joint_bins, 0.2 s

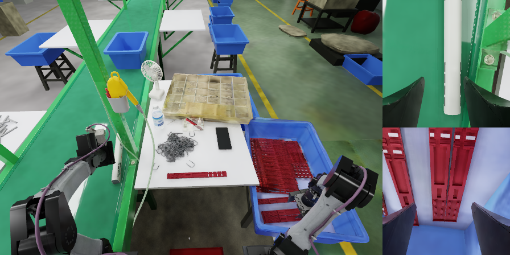R joints -47 124 53 -15 3 38, 211 -516 -119, 1 -9 -100, -100 -10 0, 73. L joints 12 86 55 -12 1 1, 389 388 105, 71 13 -69, 17 -98 0, 51. Camera -94 0 816, 69 -1 -73, -3 -100 -1

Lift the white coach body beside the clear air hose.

127 133 129 131 127 128 213 128 128 128 128 128 128 145
